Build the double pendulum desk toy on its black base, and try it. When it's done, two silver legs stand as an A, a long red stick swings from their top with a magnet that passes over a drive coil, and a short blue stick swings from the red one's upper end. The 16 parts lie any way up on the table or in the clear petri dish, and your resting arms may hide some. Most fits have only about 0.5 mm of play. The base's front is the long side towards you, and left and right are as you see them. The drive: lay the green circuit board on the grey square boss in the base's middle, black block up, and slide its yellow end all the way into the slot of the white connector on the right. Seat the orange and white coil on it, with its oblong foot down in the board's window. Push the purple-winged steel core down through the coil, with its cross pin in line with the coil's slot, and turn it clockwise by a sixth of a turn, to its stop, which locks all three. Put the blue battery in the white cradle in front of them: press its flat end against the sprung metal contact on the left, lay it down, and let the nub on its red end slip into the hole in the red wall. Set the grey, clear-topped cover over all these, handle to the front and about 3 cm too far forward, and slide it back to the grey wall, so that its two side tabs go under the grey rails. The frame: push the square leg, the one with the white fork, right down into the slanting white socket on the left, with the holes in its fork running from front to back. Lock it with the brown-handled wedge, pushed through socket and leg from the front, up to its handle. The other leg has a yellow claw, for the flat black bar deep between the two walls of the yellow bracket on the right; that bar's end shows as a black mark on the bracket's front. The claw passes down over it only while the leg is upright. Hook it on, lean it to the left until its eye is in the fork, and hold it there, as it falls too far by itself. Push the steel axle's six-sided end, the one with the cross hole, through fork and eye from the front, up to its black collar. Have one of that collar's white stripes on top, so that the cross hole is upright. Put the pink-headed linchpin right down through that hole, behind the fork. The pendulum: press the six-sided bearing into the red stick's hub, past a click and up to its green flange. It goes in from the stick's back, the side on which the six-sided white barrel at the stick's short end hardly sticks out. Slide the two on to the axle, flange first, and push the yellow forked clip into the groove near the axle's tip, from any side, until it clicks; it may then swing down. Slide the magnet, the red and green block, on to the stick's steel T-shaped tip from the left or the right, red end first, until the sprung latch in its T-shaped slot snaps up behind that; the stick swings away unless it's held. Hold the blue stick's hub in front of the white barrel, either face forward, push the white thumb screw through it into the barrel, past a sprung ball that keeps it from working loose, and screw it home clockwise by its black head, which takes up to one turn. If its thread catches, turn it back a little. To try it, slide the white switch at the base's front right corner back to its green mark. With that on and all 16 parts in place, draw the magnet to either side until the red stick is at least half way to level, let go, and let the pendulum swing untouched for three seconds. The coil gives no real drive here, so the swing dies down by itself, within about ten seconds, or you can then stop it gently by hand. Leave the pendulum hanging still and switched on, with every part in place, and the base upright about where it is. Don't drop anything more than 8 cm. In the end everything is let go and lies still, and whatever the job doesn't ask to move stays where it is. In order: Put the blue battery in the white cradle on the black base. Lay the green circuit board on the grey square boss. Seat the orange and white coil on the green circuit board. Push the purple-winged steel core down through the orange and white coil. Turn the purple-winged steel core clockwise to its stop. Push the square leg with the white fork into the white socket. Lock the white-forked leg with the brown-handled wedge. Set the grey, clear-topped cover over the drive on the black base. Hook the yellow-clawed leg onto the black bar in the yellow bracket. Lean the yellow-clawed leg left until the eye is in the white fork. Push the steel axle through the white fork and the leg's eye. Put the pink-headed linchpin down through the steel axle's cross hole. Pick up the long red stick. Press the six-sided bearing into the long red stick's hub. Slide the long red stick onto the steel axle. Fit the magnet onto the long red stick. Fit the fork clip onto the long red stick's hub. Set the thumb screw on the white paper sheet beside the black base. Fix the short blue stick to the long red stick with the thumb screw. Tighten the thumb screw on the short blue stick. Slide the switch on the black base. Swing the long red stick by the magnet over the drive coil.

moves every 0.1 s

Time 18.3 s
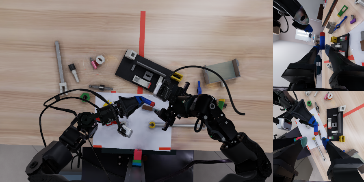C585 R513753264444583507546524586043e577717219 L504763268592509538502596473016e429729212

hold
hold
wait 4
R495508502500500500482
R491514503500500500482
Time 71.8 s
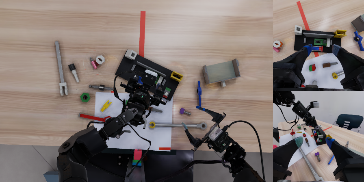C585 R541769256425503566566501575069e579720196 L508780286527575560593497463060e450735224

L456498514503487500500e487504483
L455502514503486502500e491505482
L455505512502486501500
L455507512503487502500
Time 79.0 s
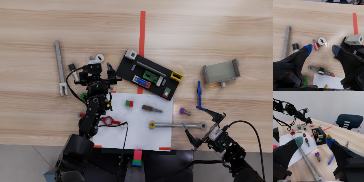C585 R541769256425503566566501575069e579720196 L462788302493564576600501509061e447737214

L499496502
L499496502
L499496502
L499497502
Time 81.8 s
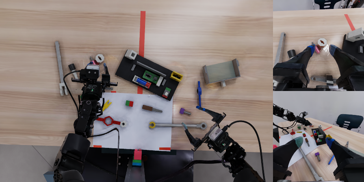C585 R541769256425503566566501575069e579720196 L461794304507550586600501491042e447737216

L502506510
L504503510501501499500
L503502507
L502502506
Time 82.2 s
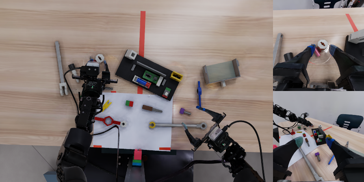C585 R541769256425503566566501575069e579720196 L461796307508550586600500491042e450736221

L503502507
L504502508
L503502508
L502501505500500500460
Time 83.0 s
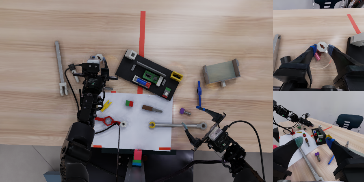C585 R541769256425503566566501575069e579720196 L462797310507550586600500491032e452735225

L503499501
hold
hold
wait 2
L498487497500499500490
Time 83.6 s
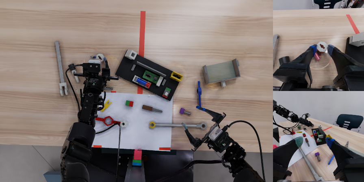C585 R541769256425503566566501575069e579720196 L462797310508549587600500491032e453735225

L496475494500497500490
L486470483502491500490
L477473472501485500490
L477482467500484499490
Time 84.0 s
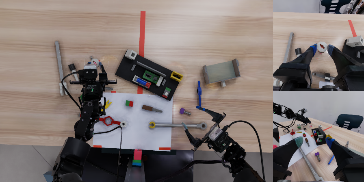C585 R541769256425503566566501575069e579720196 L458786302495550587600501506032e446737211

L478486470501485499490
L483492478501489500490
L482495477500489500490
L478495472500486500490
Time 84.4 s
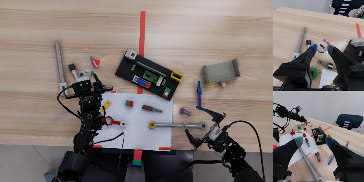C585 R541769256425503566566501575069e579720196 L451783292480549585597500523032e445738201

L483497477500489500490e509501477
L484499477500489500490e515502477
L481499472500485499490
L484501477499488499490
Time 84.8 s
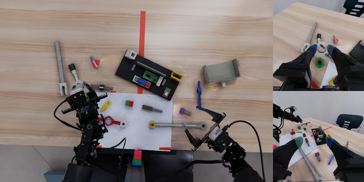C585 R541769256425503566566501575069e579720196 L444783282466550579592500540032e449738191

L484501478500489500490
L480501473501486500490e521498479
L483504475499488500490e522499482
L486507478499489499490
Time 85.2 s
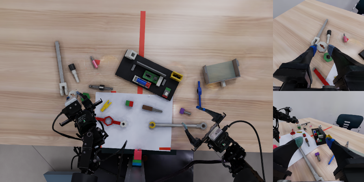C585 R541769256425503566566501575069e579720196 L439784273453550573584500554032e455738185

L485506481501490500490
L486508480500490500490
L488508482499492500490
L491508487499494500490
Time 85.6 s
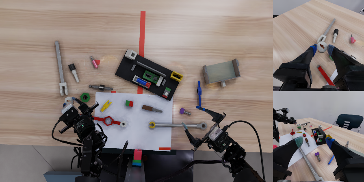C585 R541769256425503566566501575069e579720196 L435786267446549568578499563032e459737183

L493509490499496501490
L495509493499497501490
L495507495
L494506495500497500490
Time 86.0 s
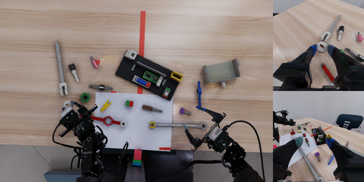C585 R541769256425503566566501575069e579720196 L433790264443550565576501565032e460737183

L495505496501497500490
L496505497
L496503498
L497501499
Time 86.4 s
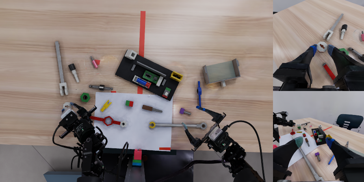C585 R541769256425503566566501575069e579720196 L432792263442550564574501567032e461737183

L498499500
L498499500
L498499501
L498499500
L498499501
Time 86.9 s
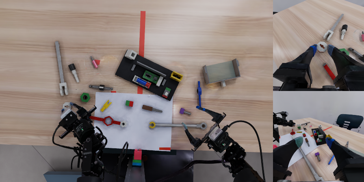C585 R541769256425503566566501575069e579720196 L432792263442550564574501567032e461737183

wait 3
L500502500501499501490
L500505500
L501509499501499500490
L501509499
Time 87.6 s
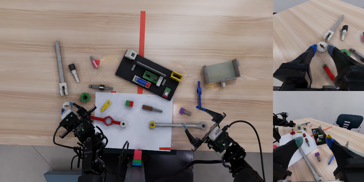C585 R541769256425503566566501575069e579720196 L432793263440547565573500568032e462738185

L501509499501500501490
L501508499
L501509499501500500490
L501508499502500501490
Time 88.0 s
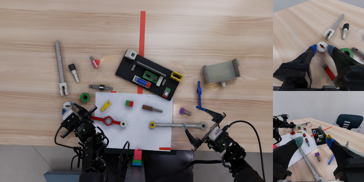C585 R541769256425503566566501575069e579720196 L432796263440545566574499568032e462738187

L501508499e496502506
L501506499e495501504
L502503501
L501503499
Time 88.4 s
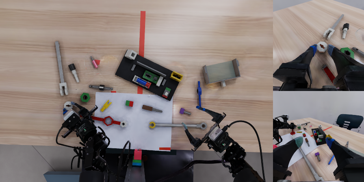C585 R541769256425503566566501575069e579720196 L432797264439543567573498568032e462739188

L501503498
L501503498
L501503498
L500503498
L500503498
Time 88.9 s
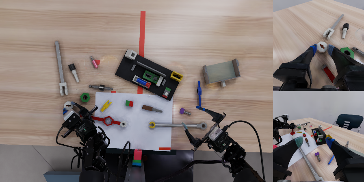C585 R541769256425503566566501575069e579720196 L432797264439543567574498568032e462739188

L500502498
L500500500500500500490
L500500500
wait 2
L500500500500500500514
L500500500500500500514
L500500499500500500512
L499496502
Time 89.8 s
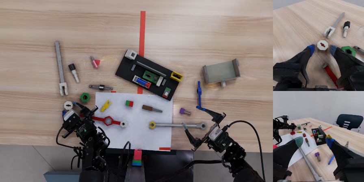C585 R541769256425503566566501575069e579720196 L432798263440544566574499568045e462739188

L499497502
L500497502
L499498501
L508492492
L516487482
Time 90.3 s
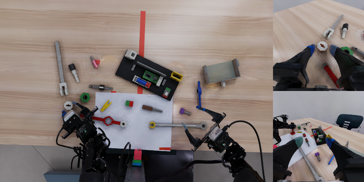C585 R541769256425503566566501575069e579720196 L433795262439543567574499567045e461738186

L513487484496508500517
L506487492493515499517
L496484499493517502509
L496485500493518502500
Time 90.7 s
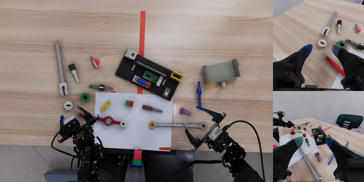C585 R541769256425503566566501575069e579720196 L435791259450548572583504555061e455734177

L499489500493519500500
L497490500493518500500
L497492500492518501500
L497494500492518501500
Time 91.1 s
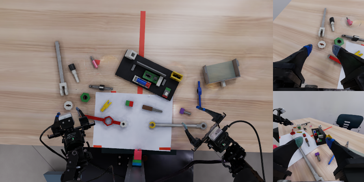C585 R541769256425503566566501575069e579720196 L435787259473558577596510527061e440728174

L496495499492518501500e476486499
L495495499493518501500e477486501
L494495499493517501500
L494497499492517502500
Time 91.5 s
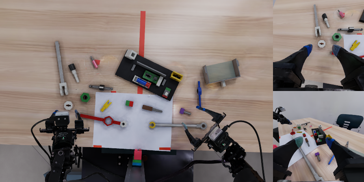C585 R541769256425503566566501575069e579720196 L434786259493566575599512500061e430722175

L495497499492518502500
L494498499492517501500
L493499499492517501500
L493500499492517502500
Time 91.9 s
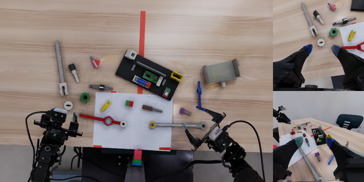C585 R541769256425503566566501575069e579720196 L433785258511574566595511472061e421716180

L492500500493517502500
L493500501493517501500
L493503501492517502500
L494505500492518502500
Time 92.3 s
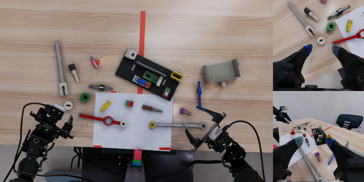C585 R541769256425503566566501575069e579720196 L431785258524580555587508451061e416712186

L493506500493516501500
L493506501494515501500
L495504502496510501500
L495504502496509501500e495495517
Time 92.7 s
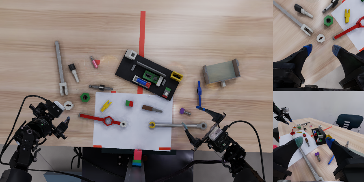C585 R541769256425503566566501575069e579720196 L430788257533585541574504433061e414712193

L496505500495511501500e495495520
L495503501497507501500
L497500502
hold
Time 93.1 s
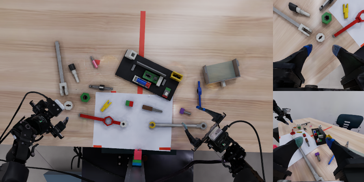C585 R541769256425503566566501575069e579720196 L429789257536587534568501426061e413711198

hold
hold
L501508505500499501481
L503514508501499501481
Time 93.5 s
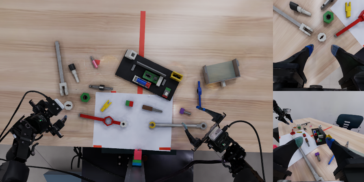C585 R541769256425503566566501575069e579720196 L428790259535587535567502426048e413712199

L507513507501499499489
L506511505e502504510
L505509506e501501511
L502509504
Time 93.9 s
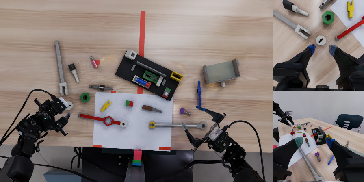C585 R541769256425503566566501575069e579720196 L430795260536587534567501426042e415715202

L501506505
L505506504
L506507503
L505507503e501501508
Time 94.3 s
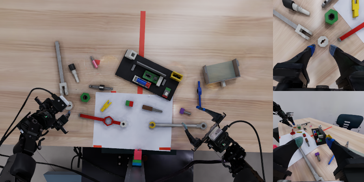C585 R541769256425503566566501575069e579720196 L430797261535587535568502426042e416717203

L505507503e500499509
L502504502500500501460
L498500502500499501460
L500499501500499500469
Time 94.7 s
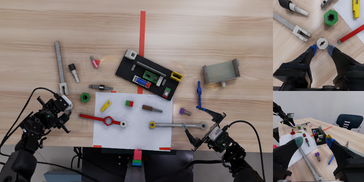C585 R541769256425503566566501575069e579720196 L432799262536587535568501427032e416716205

L500500501500500500469
L500500501501500500469
hold
hold
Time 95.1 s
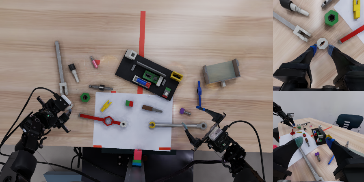C585 R541769256425503566566501575069e579720196 L432799262535587535568502427032e416716205

hold
hold
L505488502
L510476503500502500490
L520474508500504500490
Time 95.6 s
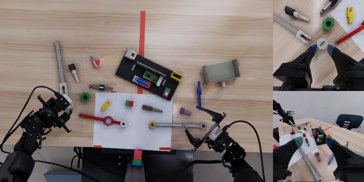C585 R541769256425503566566501575069e579720196 L434794263536587535568502426032e414714204

L528480511500505500490
L532483511500505499490
L533485514501505499490
L536488514501506499490e504505513
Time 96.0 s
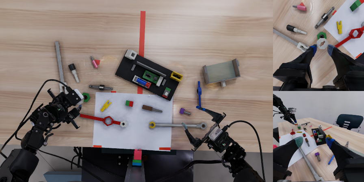C585 R541769256425503566566501575069e579720196 L443788266536588531563502422032e414713206

L538488515501505498490e506506515
L538491513500506499490
L539493513501506498490
L539493513501506498490
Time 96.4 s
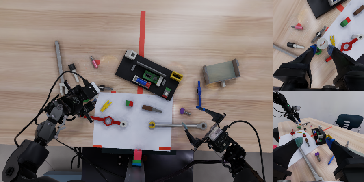C585 R541769256425503566566501575069e579720196 L459784272540587529557501418032e418718213

L537495513500506499490
L538495514500506499490
L537496514500506499490
L535497513500506500490
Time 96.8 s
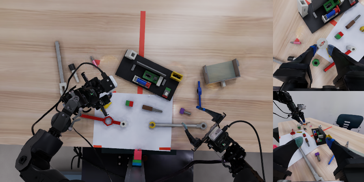C585 R541769256425503566566501575069e579720196 L472782277543587526551501414032e424723219

L536498513500506500490e520505524
L537498512499506500490e521503525
L535500513499505500490
L536501514500505499490
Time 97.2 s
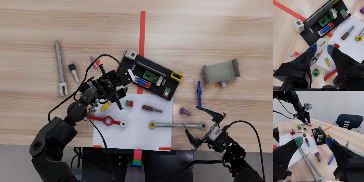C585 R541769256425503566566501575069e579720196 L486782283545587522544500410032e433725228

L535502512500506500490
L534504511500506500490
L529506510500505500490
L524507508499504500490
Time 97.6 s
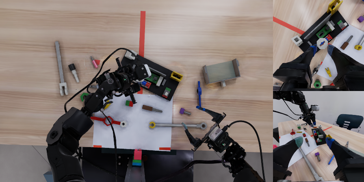C585 R541769256425503566566501575069e579720196 L500784288546587519537500407032e445726236

L519505507499503500490e518493515
L513503505e511492512
L507505503
L507508502500501500490
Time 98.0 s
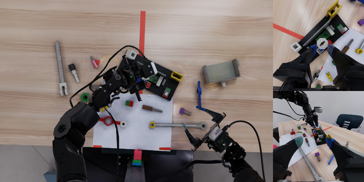C585 R541769256425503566566501575069e579720196 L504786290547587517535499406032e450724240

L508508501
L506506502
L505505501500502500490
L506505501
